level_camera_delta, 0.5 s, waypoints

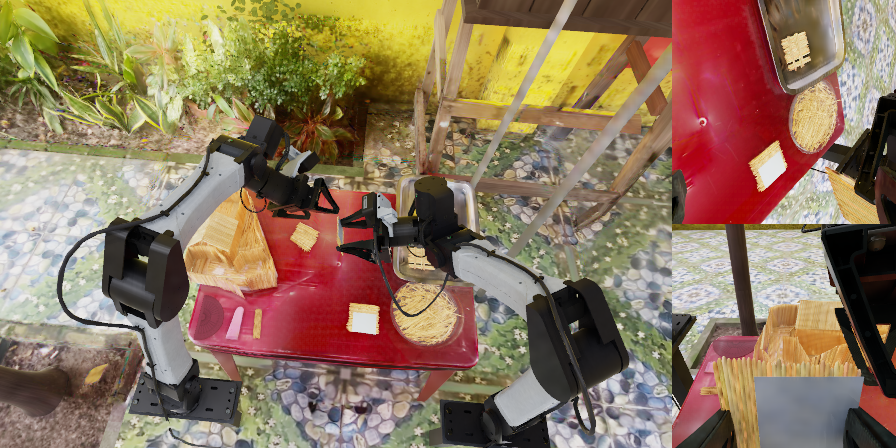R 31 704 386, -97 22 4, 4 0 100, 53. L -21 723 453, 74 67 -7, 63 -72 -30, 94. Camera 919, 2 86 50, 100 -2 0

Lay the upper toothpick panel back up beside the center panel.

R490550460495503426496 L468592526511515575501
